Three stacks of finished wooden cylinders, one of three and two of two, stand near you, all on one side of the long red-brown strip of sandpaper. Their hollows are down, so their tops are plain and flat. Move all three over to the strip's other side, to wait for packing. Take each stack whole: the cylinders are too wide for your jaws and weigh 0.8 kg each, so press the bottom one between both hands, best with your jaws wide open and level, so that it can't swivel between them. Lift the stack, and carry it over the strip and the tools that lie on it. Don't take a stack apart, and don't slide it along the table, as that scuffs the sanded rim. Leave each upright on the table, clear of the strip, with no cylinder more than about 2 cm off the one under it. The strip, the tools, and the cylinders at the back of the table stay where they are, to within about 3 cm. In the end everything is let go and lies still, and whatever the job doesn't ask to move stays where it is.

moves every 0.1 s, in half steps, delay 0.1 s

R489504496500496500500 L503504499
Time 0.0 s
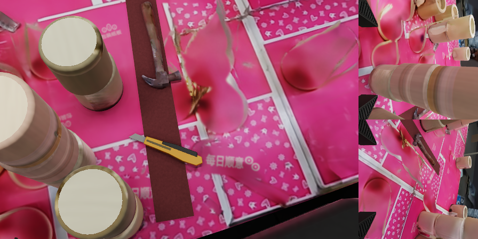C572 R601662324443559558571501570108e614637203 L417666252491558581599500511108e473622132

R479506493501492498500 L507506498
R454516487501484498500 L513520492501496498500e500464483
R431522484500476500500e529470491 L520530486501490498500e506450477
R404530478499464502500e547466504 L535550472497482497500
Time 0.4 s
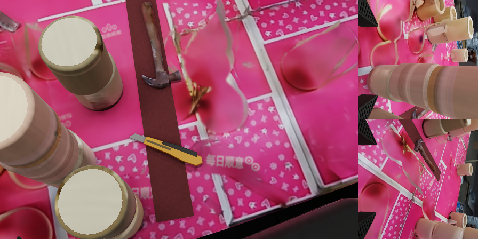C572 R592664322437558552564499577108e616635204 L419669252488557581599501514108e477617131

R391542473498454499500 L542556466499474497500
R381544465498454499500 L555552465501476496500e560442492
R376542460498456499500 L560548462501480496500e531432486
R373540450497460501500e530494534 L563546461499488496500
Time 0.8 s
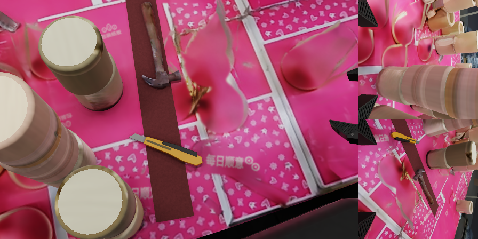C572 R568673316425559530536500593108e624632208 L428678245473556578595502531108e486608129

R376538444499462502500e526496535 L561540467499494496500
R378538439500464500500 L553534472499500497500e481464487
R376536438500466500500 L549530477499506497500e457470482
R371532439499468502500 L543530488497516497500
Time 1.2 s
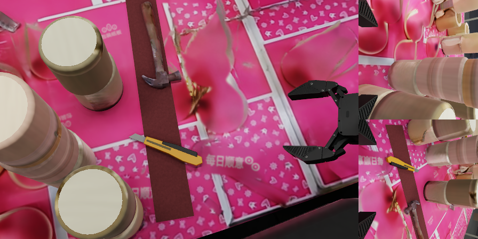C572 R544681304420559510512500599108e627633216 L438684240473556578595501532108e484600127

R371530439499470502500 L534530495499520497500
R371530439499470502500 L526526505500526500500e416506491
R371528440499470502500 L522528510498530499500e393510491
R371530440500472500500 L524532515498538499500
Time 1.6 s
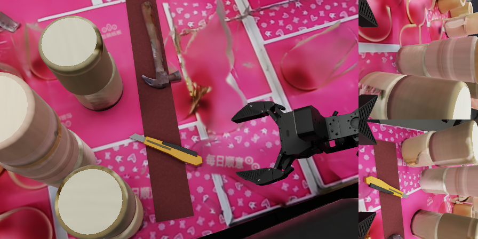C572 R518688292420559493491501600108e624640227 L445690241489557581599499514108e471601125

R370528442502474501500 L522534521499540502500
R372526443501474503500 L519534524499540502500
R373524446499476502500 L521536525497542501500
R393520455499480502500 L517532523499536502500
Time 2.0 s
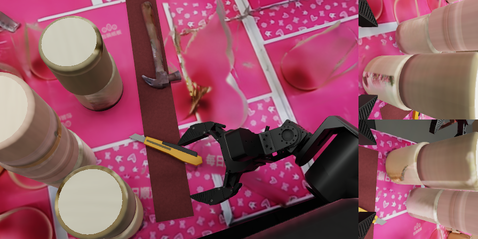C572 R493695280422559479474501597108e614649239 L451697245514558580599499483108e455608128

R412514462501482503500 L514526520499530502500
R443512475502488501500 L510520512500522500500
R461504484500492500500 L505512508500514500500
R482502496 L503508503
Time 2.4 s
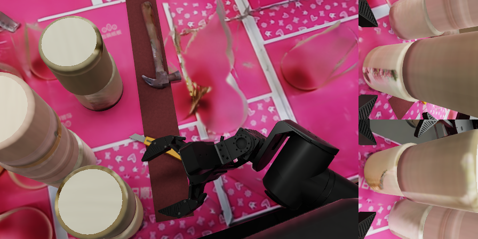C572 R480697274424559472466500594108e604654244 L453701248526558577595500468108e446613132

R494500500
hold
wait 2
R496508494499502502500 L505508504
R491516488 L510516508
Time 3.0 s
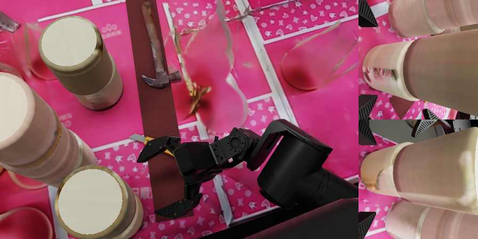C572 R479697274424558472465500594108e602655245 L453702248528558576594500466108e444614133

R479534471499502504500 L522530521504502499500
R467544461 L531542531507504498500
R461540456497502503500 L533536539
R456528463 L527526542
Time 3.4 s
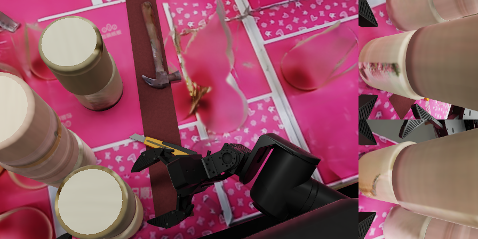C572 R472704268422556473467499594108e599656241 L459709253530556577593500464108e444622136

R465514474 L519512535
R473502486e488504515 L511504527
R481494495e495502519 L508494520
R486494493 L508488518
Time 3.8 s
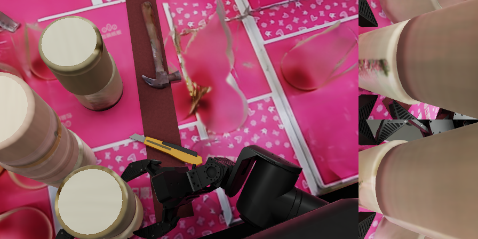C572 R467706264422556473467500595108e595657241 L462711259530556577593500464108e445627139

R489490490 L506488513503500499495
R490488486 L505488508
R489484483499498504485 L504488506503500499485
R488482481499498504485e504498512 L505486508503500499485
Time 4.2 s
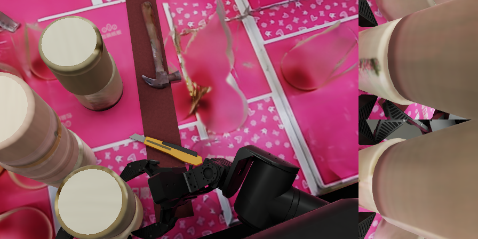C572 R466706264422557474468500595108e595657242 L462710260530556577593500464108e445627140

R488480481499498504486e505498515 L505482508503500499485
R489476479499496504490 L507478509
R487468478498496506490 L507470509
R486462480498496506490 L509462512
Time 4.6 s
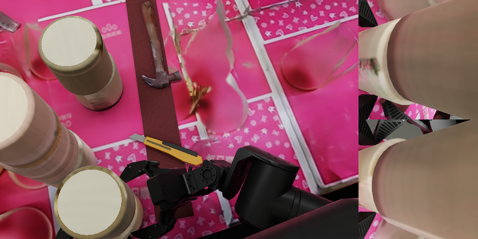C572 R467706264423558475469500595107e596656244 L462710259529558576594499465108e445627139

R487456483498496506490 L508456513506502500490
R487454483497496508490 L508456513507502498490
R488458485499496508490e504498512 L508460513507502498490
R488464485500496506490e505498515 L509464512507502498490
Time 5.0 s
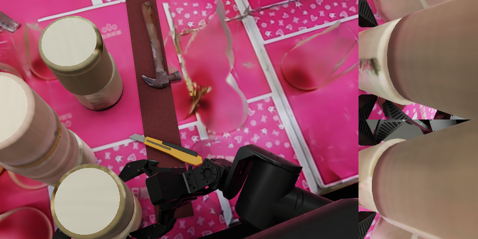C572 R467702264422558475469500595107e596656244 L462706259529558576594500465108e444624138

R488472485498496506490 L509472512
R488476485498496506490 L509476512
R488476485498496506490 L508478513
R488476485498496506490 L508478513
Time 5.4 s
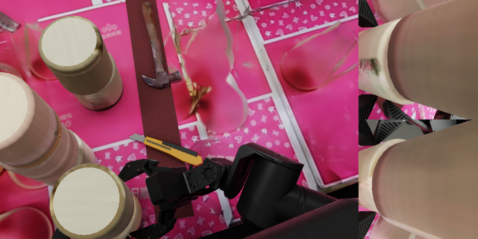C572 R467701264423558475469501595107e597656245 L462705259529558576594500465107e444623137

R488476485499496508490 L508478513
R486476484499496508490 L508478513
R488480485498496506490 L509480512
R489482483498496506490 L509482510
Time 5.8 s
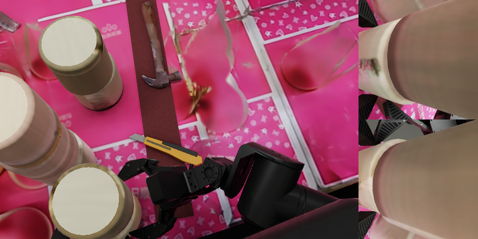C572 R467700264422558475469500595107e597656246 L462705259529557577594500465107e444623137

R489482483496496505490 L509482510
R489482483496496505490 L509482510
R489482483498496506490 L509482510
R490484481498496506490 L509484510
R490484481498496506490 L509484510
R489482483498496506490 L509484510
R490482481497496503490 L509484510
R490484481497496503490 L509484510
R489482483498496506490 L509484510
R489482483498496506490 L509484510
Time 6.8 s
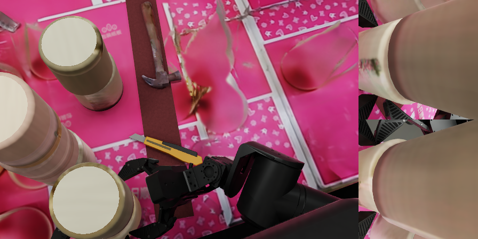C572 R467700264423558475469500595107e597656246 L462704260529557577594500465107e444623137

R490482481498496506490 L509484510
R489474483498496506490 L511474510
R489464483498496506490 L510464512
R498442495498498506490 L517442523
R502424505498498506490 L524424534
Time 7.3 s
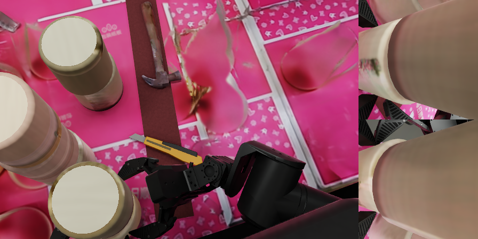C572 R467697265423558475469500595106e598656247 L462701260529558576594500465107e443623137

R517416534498498506490 L538414560505504498490
R532416554498498506490 L552414580505504498490
R543428581500498506490 L565422609509506499490
R553442596500500506490 L575436621509506499490
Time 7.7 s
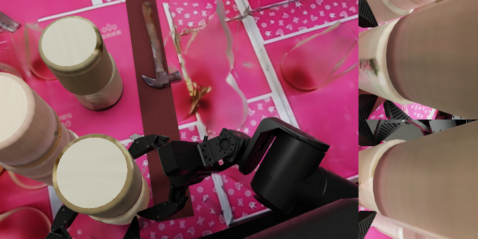C572 R474686276422558475471501596106e600655251 L469690271529559575593499464107e441627142

R557456601500500506490 L580448627509506499490
R557466601 L582454625507506498490
R559474607501500504490 L585462629508508496490
R562478610 L590464633508508496490
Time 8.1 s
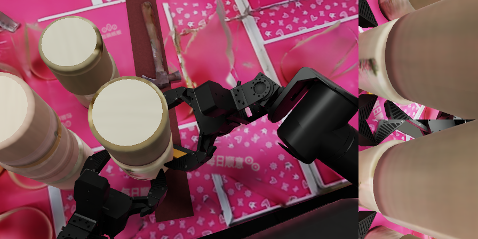C572 R489680302421557478473500596106e606650260 L484685298531558575592501462107e441649169

R566484611499500504490 L593468631506508496490
R568484612499502504490 L595468632508508496490
R568488612 L597470631508508496490
R568492612499502504490 L597472631506508496490
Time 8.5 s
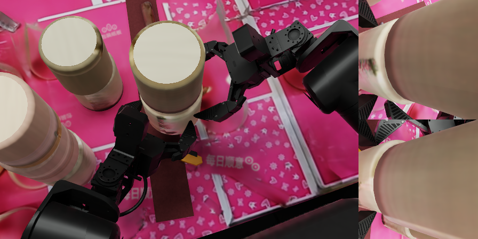C572 R505679327420557480475500597105e609646269 L499684323533558574591501459107e450659198

R568494607499504504490 L597474625506510496490
R567494603499504504490 L598476618506510496490
R557504582499504504490 L590482598506510496490
R549510565499504504490 L581488581506512496490e513472588
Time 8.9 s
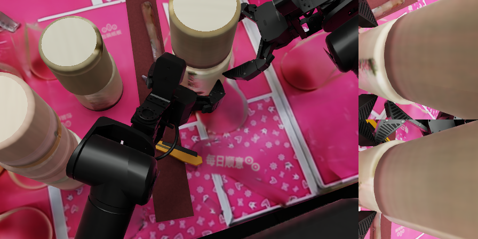C572 R520680349419557484480499598105e608641278 L514686345536559573590501456107e458658221

R537540545497504503490 L569516561506510496490e500474566
R526562535499504504490 L562536552508510496490
R510578519 L549554535504506495490
R499578508 L540554525504504495490
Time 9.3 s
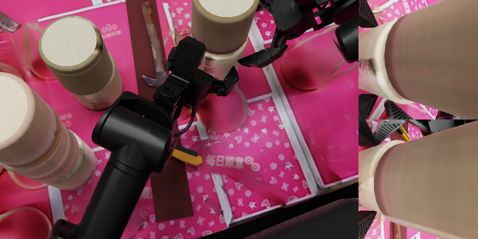C572 R528690358419557487483499599105e605640283 L522696354539558572588501452107e459655231

R491556501 L529532519506504496490e497488525
R486538497 L525514513506504496490e487486525
R482518496 L521492514507504498490
R483508494 L522484510505504498490
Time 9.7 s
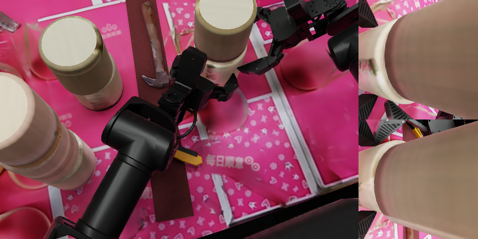C572 R529703359419557487484500599105e599640286 L523708355539558571587501451107e459653234

R485502495 L522478510506504496490
R487500495 L522478510506502496490e488490517
R487500495 L522478510506502496490e485488518
R486500497 L519478511508504496490
